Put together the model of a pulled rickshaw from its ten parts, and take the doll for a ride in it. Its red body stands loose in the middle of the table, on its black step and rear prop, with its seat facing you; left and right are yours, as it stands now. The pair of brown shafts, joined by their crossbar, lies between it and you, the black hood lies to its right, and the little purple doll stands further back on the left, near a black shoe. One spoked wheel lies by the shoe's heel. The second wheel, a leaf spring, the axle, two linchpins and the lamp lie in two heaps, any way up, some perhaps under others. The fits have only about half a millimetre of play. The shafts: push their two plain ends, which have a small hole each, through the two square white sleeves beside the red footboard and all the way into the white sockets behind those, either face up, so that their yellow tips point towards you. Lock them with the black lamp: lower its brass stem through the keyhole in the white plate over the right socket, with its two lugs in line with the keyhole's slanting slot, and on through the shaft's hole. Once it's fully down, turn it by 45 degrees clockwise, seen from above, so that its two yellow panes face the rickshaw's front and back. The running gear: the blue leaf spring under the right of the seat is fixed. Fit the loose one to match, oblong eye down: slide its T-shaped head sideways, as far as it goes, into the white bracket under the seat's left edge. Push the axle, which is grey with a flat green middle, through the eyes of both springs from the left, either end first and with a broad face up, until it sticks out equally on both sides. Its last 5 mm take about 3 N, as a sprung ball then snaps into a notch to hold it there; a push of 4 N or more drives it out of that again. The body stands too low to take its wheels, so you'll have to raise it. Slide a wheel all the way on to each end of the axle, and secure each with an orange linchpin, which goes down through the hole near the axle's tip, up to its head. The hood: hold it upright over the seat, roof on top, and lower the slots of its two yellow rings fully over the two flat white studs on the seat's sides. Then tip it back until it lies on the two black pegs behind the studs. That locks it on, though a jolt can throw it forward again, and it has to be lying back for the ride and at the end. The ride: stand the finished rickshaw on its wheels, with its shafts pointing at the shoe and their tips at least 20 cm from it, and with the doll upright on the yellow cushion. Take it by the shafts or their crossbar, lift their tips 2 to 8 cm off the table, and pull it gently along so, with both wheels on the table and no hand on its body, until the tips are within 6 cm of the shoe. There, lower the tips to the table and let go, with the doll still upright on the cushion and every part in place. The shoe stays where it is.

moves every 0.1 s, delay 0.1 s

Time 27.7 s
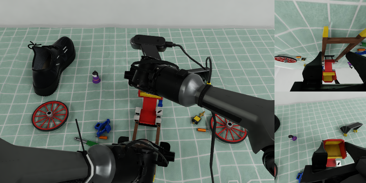C551 R514619359510576565599502483072 L507637312508585552401500515072

L499499499
L498499497
L497499494
L497499492
L497499493
L497499494
L497499494
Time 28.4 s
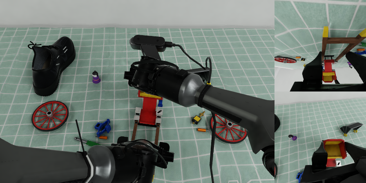C551 R514619359510576565599501484072 L506637312508585553401500515072

L498499494
L498499494
L498499494
L498499494
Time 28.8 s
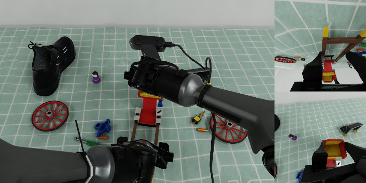C551 R514619358510576565599501484072 L506637312508585553401499515072

L500498495
L501498497
L501499499
hold
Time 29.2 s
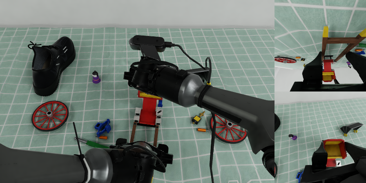C551 R514619358510576565599501484072 L505636310507584553401499515072

hold
hold
L501501500
L502501501
L502501501
L502500501
L502500501
L502501501
L502500501
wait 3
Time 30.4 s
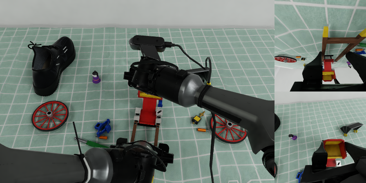C551 R514619358510576565599501484072 L506636311508584553401500515072

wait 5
L501500502
L501500504
L501500506
L500500507
L500500505
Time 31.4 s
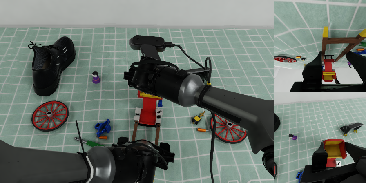C551 R514619358510576565599501484072 L506636312508585553401500515072

L500500503
hold
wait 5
L501500505
L502500509
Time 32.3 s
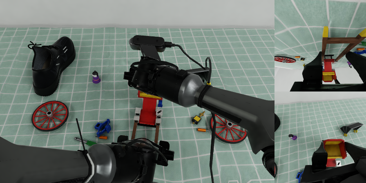C551 R514619358510576565599501484072 L506636312507585553401499515072

L503500513
L502500516
L502500514
L502500512
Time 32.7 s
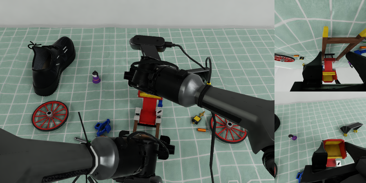C551 R514619358510576565599501484072 L507636316507585553401500514072

L501500510
L501501509
L501501509
L501500510
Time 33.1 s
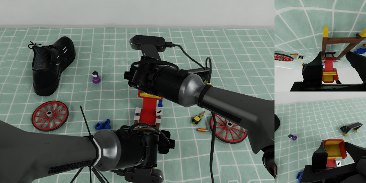C551 R514619358510576565599501484072 L508636320507585553401500514072

L501500508
L501501505
L500501502
hold
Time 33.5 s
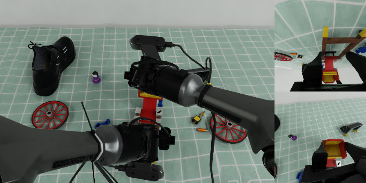C551 R514619358510576565599501484072 L508636322507585553401500514072

hold
L500500500500500500514
L500500499
L500500499500500500508
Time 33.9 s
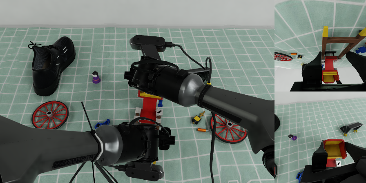C551 R514619358510576565599501484072 L508636322507585553401500514073

hold
L501499498
L501499498
L501499499
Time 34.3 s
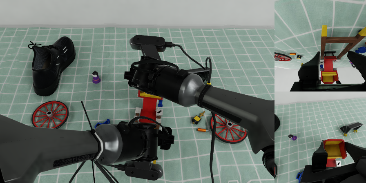C551 R514619358510576565599501484072 L507637322507585553401499514082

hold
L498488492
L496476486
L484471492501496499500
L470473502501491499500
L463479508501490500500
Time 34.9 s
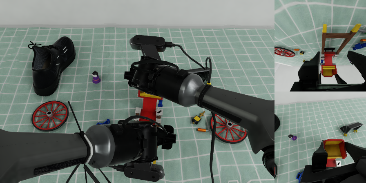C551 R514619358510576565599501484072 L507630320509584554401502513082

L458484513501488500500
L456487514501487500500
L454488516501486500500
L467492510501490500500
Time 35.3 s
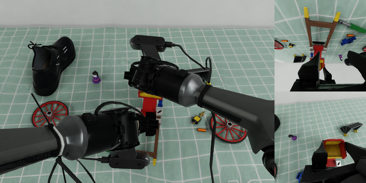C551 R514619358510576565599501484072 L495624325503583556400503501082

R499495499499498500490 L467496512500490501500
R499490498499496500490 L464500514500489501500
R498485498499495500490 L457501518500486501500
R499486499499496500490 L468500512500489501500
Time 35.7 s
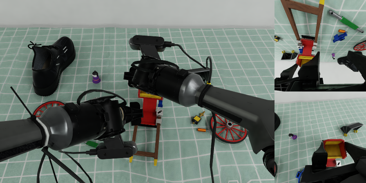C551 R514619358509577564599500486072 L485623330497582557401503490082

R499487500500494500490 L470503513499490501500
R498487502500491501490 L467507516498489502500
R497488502500489501490 L461510520498486503500
R497488503501491501490 L472509515498490502500
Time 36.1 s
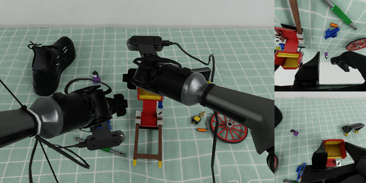C551 R513619356506578562600499491072 L476624334490582556402502480082

R497488504502491501490 L472509514498490502500
R497489504502490502490 L470510514498490502500
R497488503502490502490 L468511514498489502500
R498488504502491502490 L470510513498490502500
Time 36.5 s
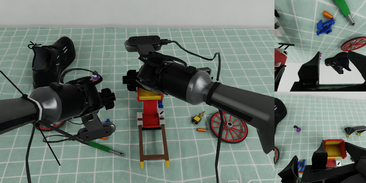C551 R511619356500580561600498503072 L465627340481583552406499467082

R496487503502488502490 L481506508499493501500
R495486503503485502490 L490502504499496501500
R494484503504482502490 L496500501
R494483503505482503490 L496500500
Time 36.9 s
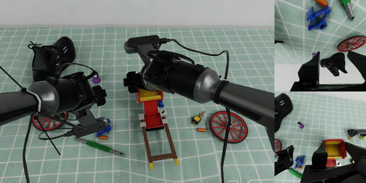C551 R510619355492580559599498516072 L460629343477584550408498461082

R495487505506484503490 L496501499
R496491506506487503490 L496501499
R497492506506491503490 L497501499
R498495506505495503490 L498501499
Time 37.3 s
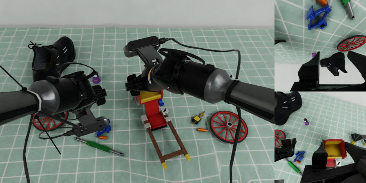C551 R509619355481579558595499532072 L459629343476584549408497461082

R499497505504498502490
R500499505503499501490
R502502505
R502502504
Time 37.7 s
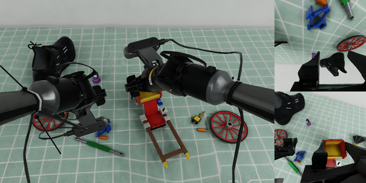C551 R508619355478577559594500535072 L459629343476584549408497460082

R502502504
R503502504
R503501503
R503501503
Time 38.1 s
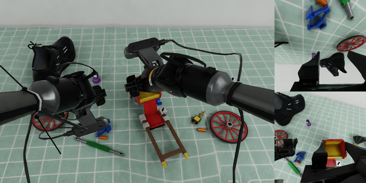C551 R507619355477577560594501535072 L459629343476584549408497460082

R503501503
R503501503
R503501503
R503501502
R503501502
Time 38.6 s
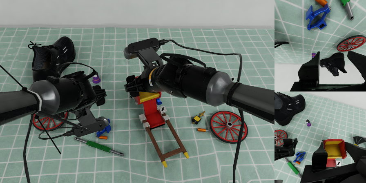C551 R507619356477576560593500536072 L459629343476584549408497460082

R503501502
R503501502
R502501501
hold
hold
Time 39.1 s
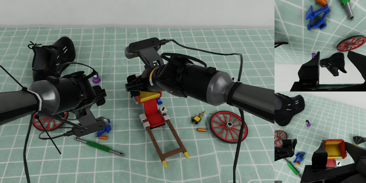C551 R508619356477576561594500535072 L459629343476584549408497460082

hold
R500500500500500500509
hold
R500500500500500500524
R500500499500500500524
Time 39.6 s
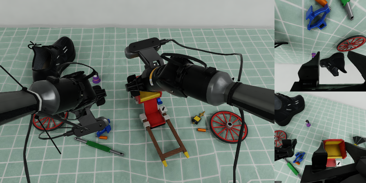C551 R508620356477576561594500535077 L459629343476584549408497460082

R497498499500501501513
R495494499
R495494499
R495494499
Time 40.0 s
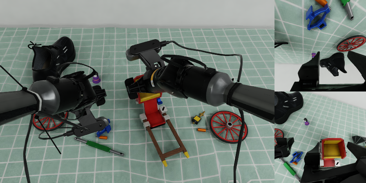C551 R509621356479577560594498535095 L459629343476584549408497460082

R499485492
R503477484
R515476477497504502494
R525481475494508502494
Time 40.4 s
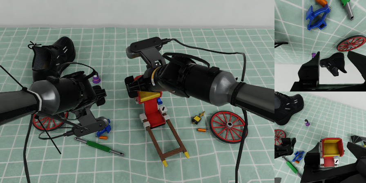C551 R510617354479576561594499534094 L459629343476584549408497460082

R533497478489513502487
R536509482487516502490
R539516484486519501486
R540518485486520501490
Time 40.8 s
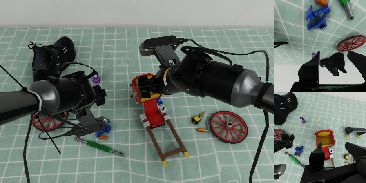C551 R519615348485582555598503522079 L459629343476584549408497460082

R538517484486520502486
R536515484486520502491
R534513485487521502488
R532512485487521502492
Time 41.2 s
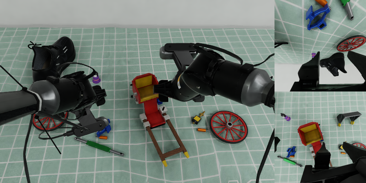C551 R530620343496589545600504500061 L459629343476584549408497460082

R529512487487521503490
R527512488488521503493
R524511491488521503492
R521511493488521503495
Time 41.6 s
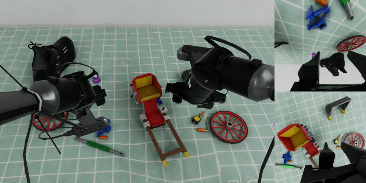C551 R539624340503594534597505477048 L459629343476584549408497460082

R518511496488522503493
R516510499489521503495
R510507499492515502500
R509507499493514502500
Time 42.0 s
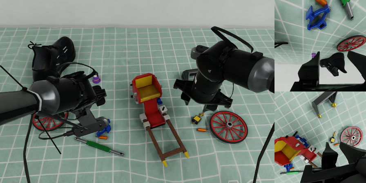C551 R544626340506597523590504457041 L459629343476584549408497460082

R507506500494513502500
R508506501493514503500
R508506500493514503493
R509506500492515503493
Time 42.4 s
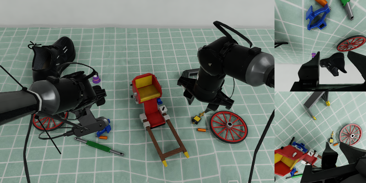C551 R547628340508598516582503443039 L459629343476584549408497460082

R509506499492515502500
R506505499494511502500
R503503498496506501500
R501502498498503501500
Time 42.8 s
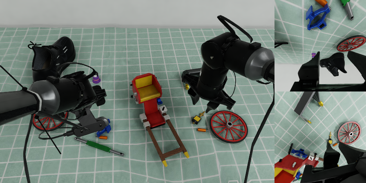C551 R549629341508599509574500433034 L459629343476584549408497460082

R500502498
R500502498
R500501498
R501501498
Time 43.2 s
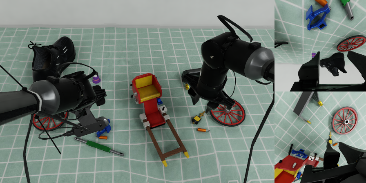C551 R549629341507599508573500432034 L459629343476584549408497460082

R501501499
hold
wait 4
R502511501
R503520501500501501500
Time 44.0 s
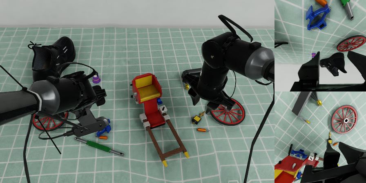C551 R550629340507600507573500431034 L459629343476584549408497460082

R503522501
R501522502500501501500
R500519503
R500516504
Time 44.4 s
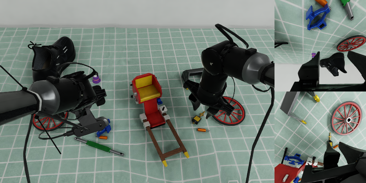C551 R551636340507600505572498430034 L459629343476584549408497460082

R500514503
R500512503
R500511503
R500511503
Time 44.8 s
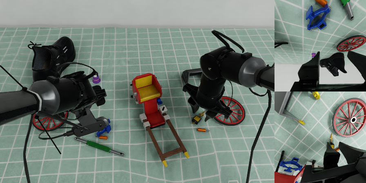C551 R551640340507600505571498430034 L459629343476584549408497460082

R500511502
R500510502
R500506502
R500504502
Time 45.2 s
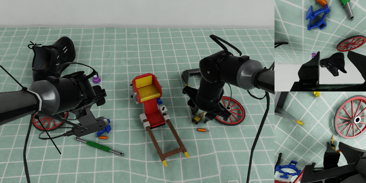C551 R552642340507600505571498430034 L459629343476584549408497460082

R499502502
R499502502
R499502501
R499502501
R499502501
